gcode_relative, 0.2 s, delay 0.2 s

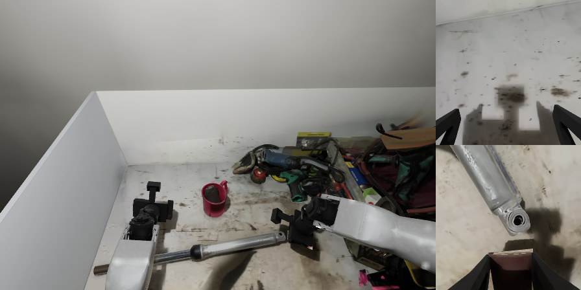R 478 -207 83, 8 15 -98, 93 -35 2, 38. L 596 286 108, 79 7 -61, -1 -99 -13, 89. Base. Camera 156 62 836, 72 -1 -69, 0 -100 1

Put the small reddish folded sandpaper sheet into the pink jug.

T1 G91 G1 X9.4 Y21.4 Z13.1 A6.6 B-2.0 C-3.5 S27.8
T2 G91 G1 X0.0 Y0.0 Z0.0 A0.0 B0.0 C0.0 S89.2
